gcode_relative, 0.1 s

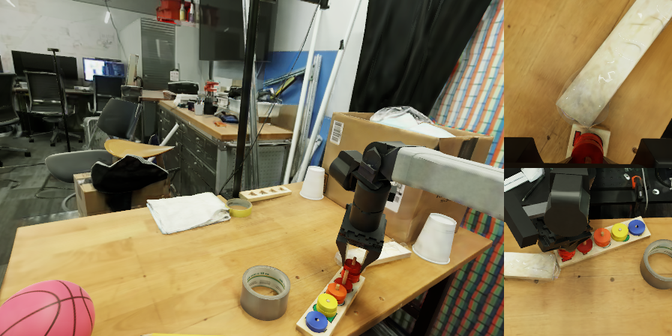R 429 -55 52, 19 -30 -93, -85 -52 -1, 31. Camera 139 409 409, 80 -51 -32, -51 -85 10

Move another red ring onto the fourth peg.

G91 G1 X-0.5 Y0.1 Z8.6 A-0.1 B-1.3 C0.0 S20.9
